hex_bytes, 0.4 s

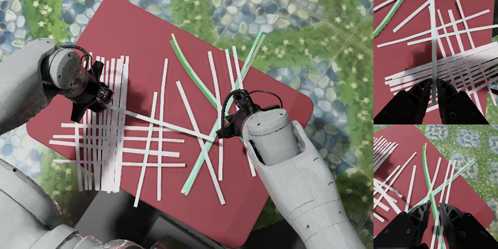R 122 1078 230, -17 90 40, 92 0 39, 20. L -204 1115 269, 25 96 -9, -36 1 -93, 8. Camera 1172, 0 98 19, 100 0 0

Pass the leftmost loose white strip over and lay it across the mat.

77795B9B97397F49ADBEA3A39777668B080855AFE2
